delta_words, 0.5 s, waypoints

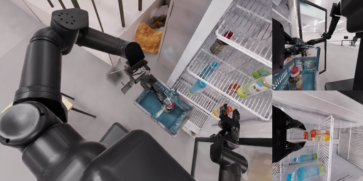R 549 804 160, 49 44 75, -84 0 55, 52. L 145 636 147, 66 18 -73, -12 98 14, 15. Camera 937, 0 95 32, 100 0 0

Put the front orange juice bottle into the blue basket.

R down 5 near 1 close 52 L right 0 tipaway 0 close 15
